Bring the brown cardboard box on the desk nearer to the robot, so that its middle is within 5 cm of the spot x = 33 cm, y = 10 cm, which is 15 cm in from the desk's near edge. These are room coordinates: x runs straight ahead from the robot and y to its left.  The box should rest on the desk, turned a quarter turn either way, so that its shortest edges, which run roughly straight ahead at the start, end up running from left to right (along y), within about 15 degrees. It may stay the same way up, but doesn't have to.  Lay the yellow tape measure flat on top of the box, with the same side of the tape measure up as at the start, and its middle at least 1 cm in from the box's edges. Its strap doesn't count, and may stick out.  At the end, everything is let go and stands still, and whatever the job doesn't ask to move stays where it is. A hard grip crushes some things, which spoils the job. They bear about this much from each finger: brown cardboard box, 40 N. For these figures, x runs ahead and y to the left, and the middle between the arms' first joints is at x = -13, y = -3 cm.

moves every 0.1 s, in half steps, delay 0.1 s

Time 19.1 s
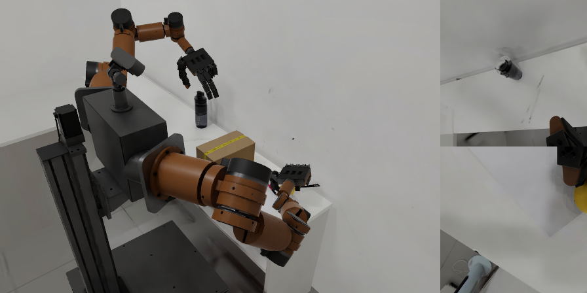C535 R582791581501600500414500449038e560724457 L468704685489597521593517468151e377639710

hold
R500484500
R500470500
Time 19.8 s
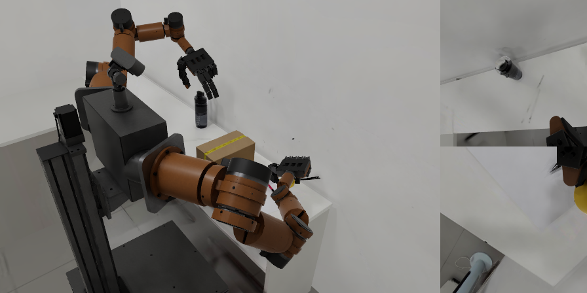C535 R580777582502600499415501448038e562724454 L468704685489597521593517468151e377639710

R444414521503492502500
R440418523503490502500
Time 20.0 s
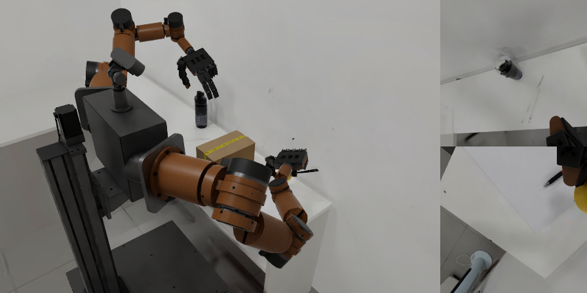C535 R575768583501600499416501445038e562724454 L468704685489597521593517468151e377639710

R438418523500488503500
R440418523499490502500
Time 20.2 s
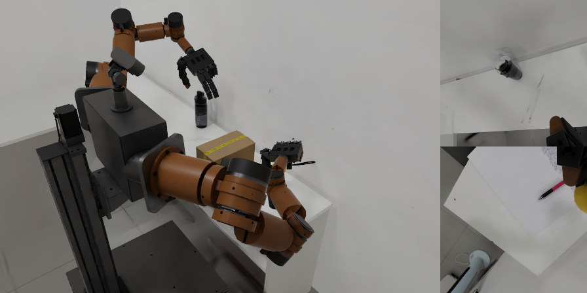C535 R569759586501600500418500442038e563722456 L468704685489597521593517468151e377639710

R438416523500490500500
R440416523502490501500
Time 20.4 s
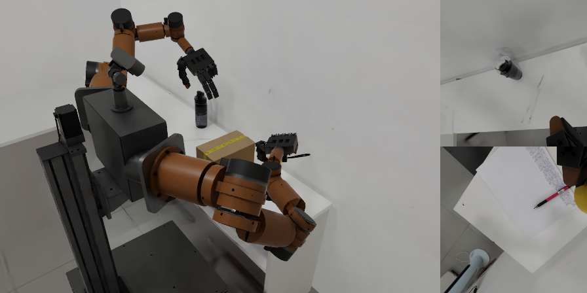C535 R561748589501600499421500438038e566718460 L468704685489597521593517468150e377639710

R450428520502490501500
R454438518500492500500
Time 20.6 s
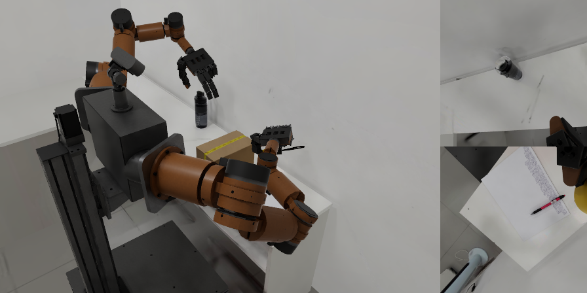C535 R555740591500600500424500436038e567714464 L468704685489597521593517468151e377639710

R476466509
R492490504
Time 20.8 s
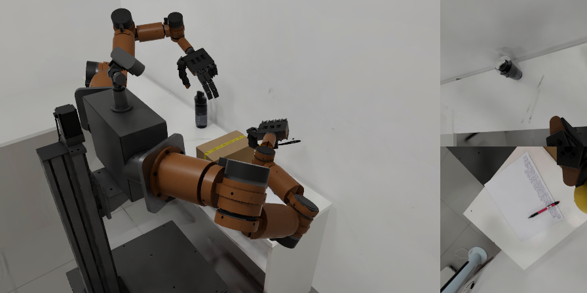C535 R552736592500600499425500434038e568712467 L468704685489597521593517468151e377639710

hold
hold
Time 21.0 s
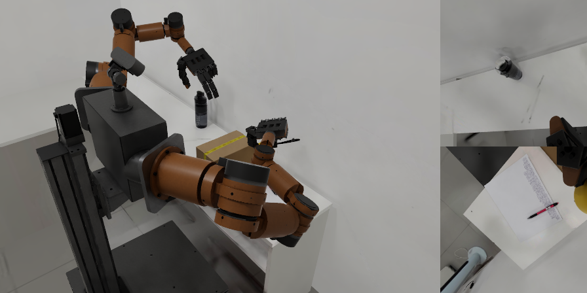C535 R552736592500600499425500434038e567712467 L468704685489597521593517468151e377639710

R480504510500498500500e490504510
R426516539500492503500e465508541
R361524566500484503500e432508574
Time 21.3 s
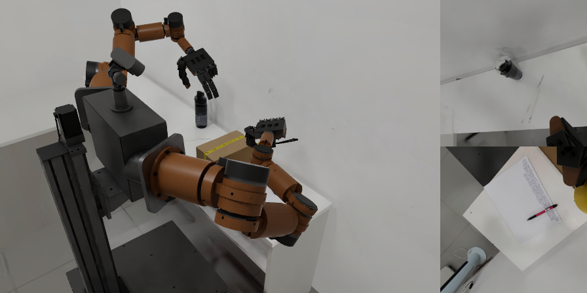C535 R548737595499600499425499433038e565713470 L468704685489597521593517468151e377639710

R318520574500480500500e409504589
R309510565500480500500e401496586
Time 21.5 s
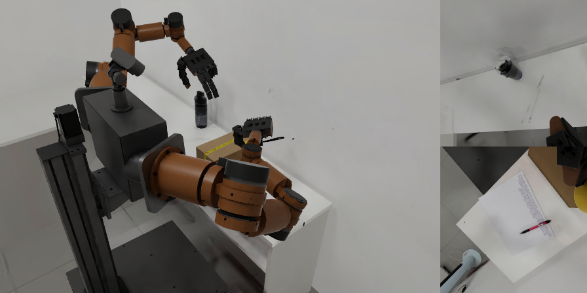C535 R526740604499600499431499427038e554713480 L468704685489597521593517468151e377639710

R327500548501482498500e409492569
R388496526502488497500e440492540
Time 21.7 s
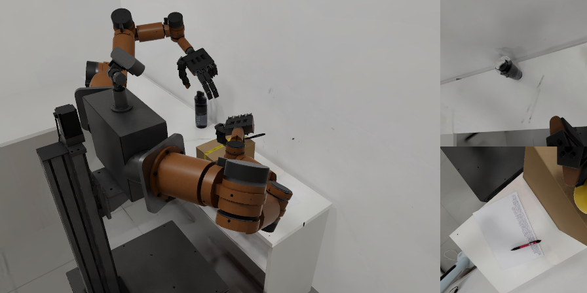C535 R507740610499600499436499423038e545713488 L468704685489597521593517468151e377639710

R458498509e478496513
R493500502
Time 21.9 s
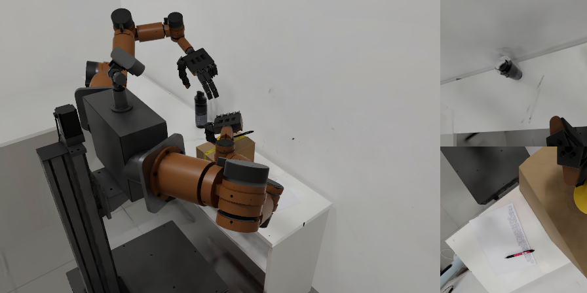C535 R502740611500600500438500422038e542712490 L468704685489597521593517468151e377639710

hold
hold
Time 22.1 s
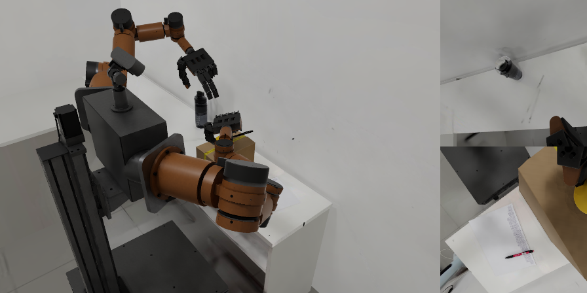C535 R501740611500600500438500422038e541712490 L468704685489597521593517468151e377639710

hold
R500512500
R500524500
R500528500
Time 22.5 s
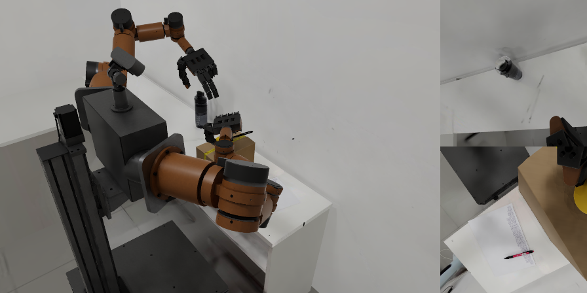C535 R501742611500600500438500422038e541713490 L468704685489597521593517468150e377639710

R500520500
R500514500
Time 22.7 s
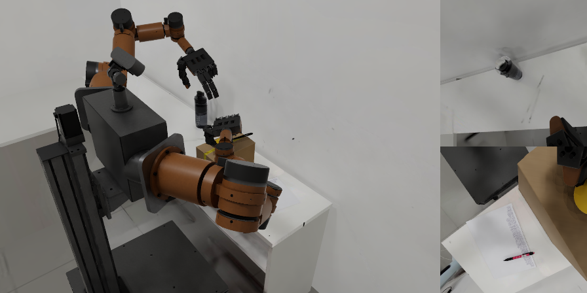C535 R501744611500600500438500422038e540714489 L468704685489597521593517468151e377639710

R498512499
R500506497499500502540
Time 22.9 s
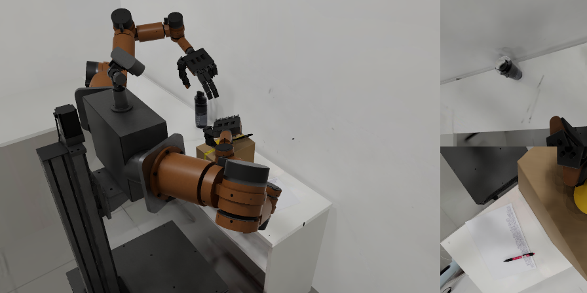C535 R501745611500600500438500422038e540714489 L468704685489597521593517468151e377639710

R500502500499500502540
R502500501500500500540
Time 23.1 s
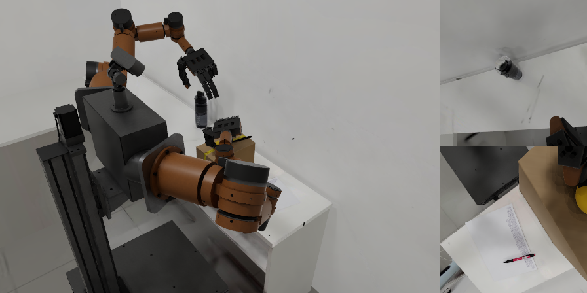C535 R501746611500600500438499422076e540714489 L468704685489597521593517468151e377639710

R500500500500500500530
R500500500500500500511
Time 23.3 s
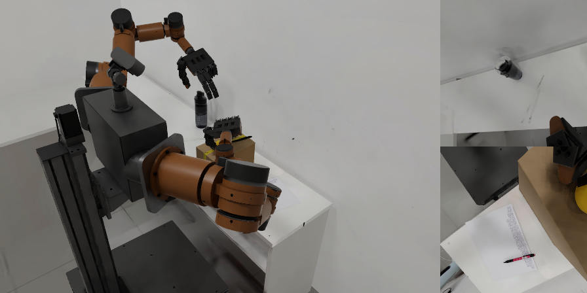C535 R501746611500600500438500422100e540714489 L468704685489597521593517468151e377639710

hold
hold
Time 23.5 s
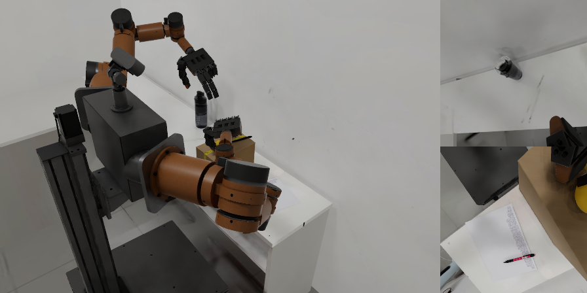C535 R501746611500600500438500422107e540714489 L468704685489597521593517468151e377639710

hold
R500480500
R500460500
R502438497
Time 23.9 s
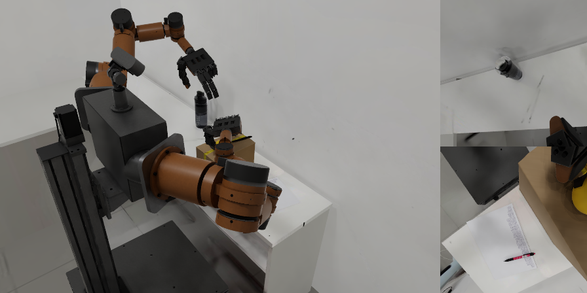C535 R501743611500600500438500422106e541713490 L468704685489597521593517468151e377639710

R506424492
R519420474
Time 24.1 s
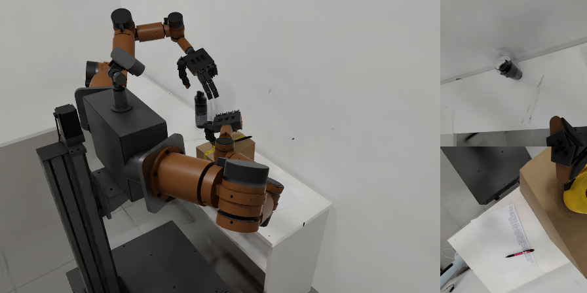C535 R502736611500600499438500422106e543710491 L468704685489597521593517468151e377639710

R532418457
R539420451
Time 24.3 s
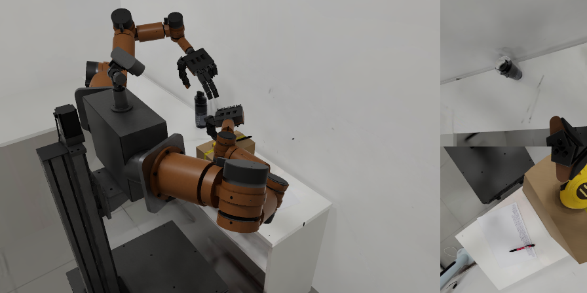C535 R505727607500600499438500422106e547708491 L468704685489597521593517468151e377639710

R540426453e532498481
R530440460e514508485
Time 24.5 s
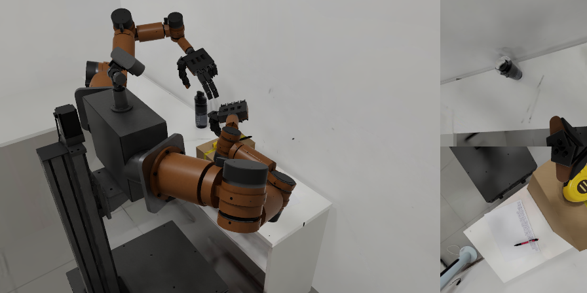C535 R509719601500600500438500422106e552706489 L468704685489597521593517468151e377639710

R520456470
R511478486
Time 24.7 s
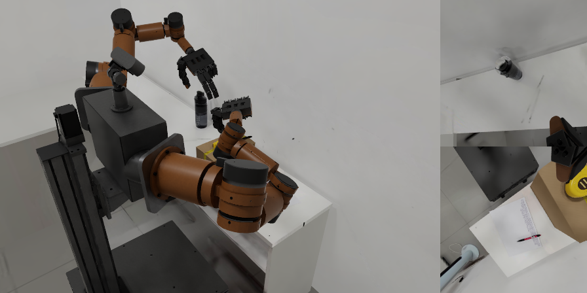C535 R512713597500600500438500422106e554706488 L468704685489597521593517468151e377639710

R501494498
hold
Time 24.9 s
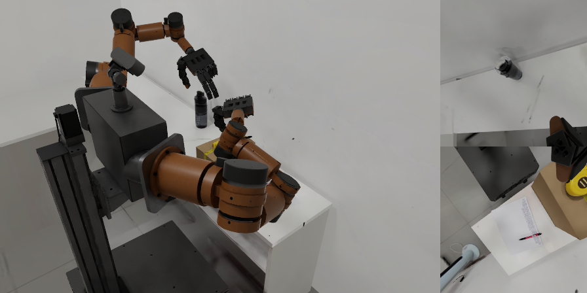C535 R513711596500600500438500422106e555706487 L468704685489597521593517468151e377639710

hold
hold
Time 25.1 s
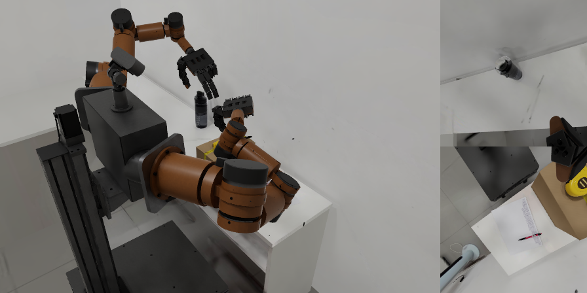C535 R513711596500600500438500422106e555706487 L468704685489597521593517468151e377639710

hold
hold
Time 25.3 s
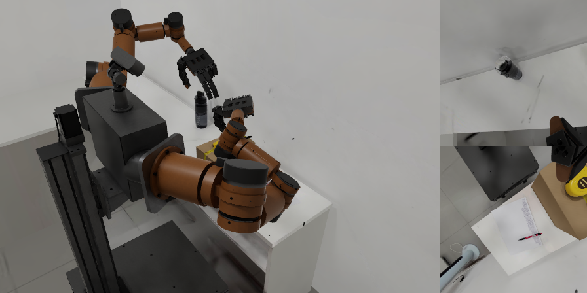C535 R513711596500600500438500422106e555706487 L468704685489597521593517468151e377639710

hold
hold
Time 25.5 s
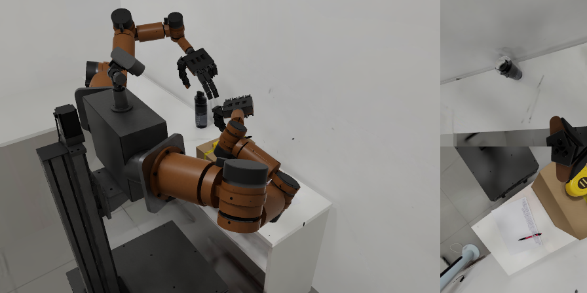C535 R513711596500600500438500422106e555706487 L468704685489597521593517468151e377639710

hold
hold
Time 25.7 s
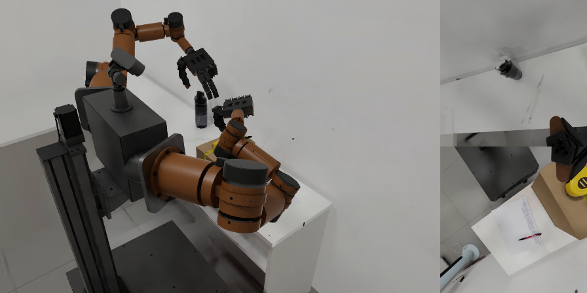C535 R513711596500600500438500422106e555706487 L468704685489597521593517468151e377639710

hold
hold
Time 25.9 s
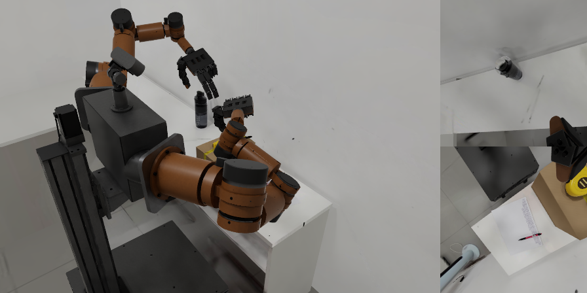C535 R513711596500600500438500422106e555706487 L468704685489597521593517468151e377639710

hold
hold
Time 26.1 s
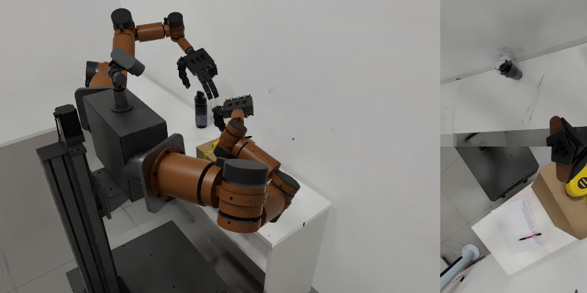C535 R513711596500600500438500422106e555706487 L468704685489597521593517468151e377639710

done
